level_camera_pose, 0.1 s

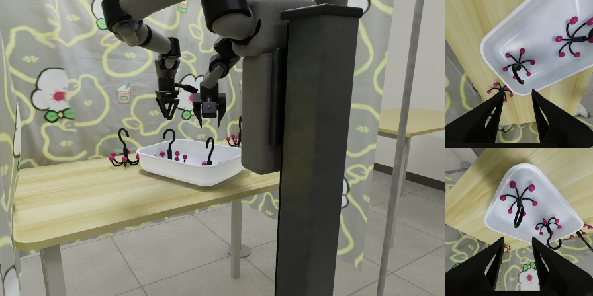R -40 201 1075, -1 95 31, -100 0 -3, 51. L -195 200 1221, 0 100 -1, 37 -1 -93, 51. Camera 392, 0 25 97, 100 0 0
R490550519499595531400500497051 L451550555500600499537499407051

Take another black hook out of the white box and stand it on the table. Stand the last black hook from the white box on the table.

R490554518499595531400500497052 L451553555500600499537499407052
